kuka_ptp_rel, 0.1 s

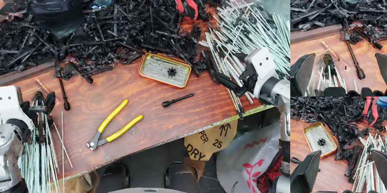R joints -23 -48 -4 3 29 35 48, 347 -193 138, 65 60 -48, 67 -74 -1, 69. L joints 1 32 35 -30 -37 67 -12, 271 282 97, 82 -4 -57, 2 -99 11, 81. Camera 74 2 738, 30 1 -95, 2 -100 0

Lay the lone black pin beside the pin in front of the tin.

R: GRIP(70.1)
L: PTP_REL {A1 -1.19, A2 -0.33, A3 -2.65, A4 1.38, A5 -1.69, A6 -0.58, A7 4.90}
